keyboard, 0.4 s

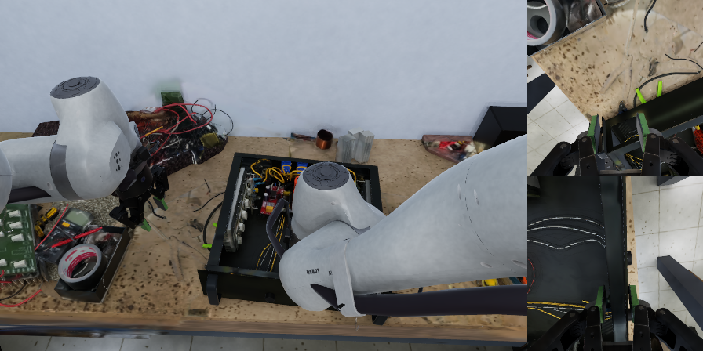R 79 741 369, -1 100 -1, -14 -1 -99, 32. L -249 632 479, 7 99 8, 50 -10 86, 51. Camera 833, -1 73 68, 100 2 0

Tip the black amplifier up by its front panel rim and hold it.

R> r1 x16 L> d27 f49 w20 k6 q14 l5 x13
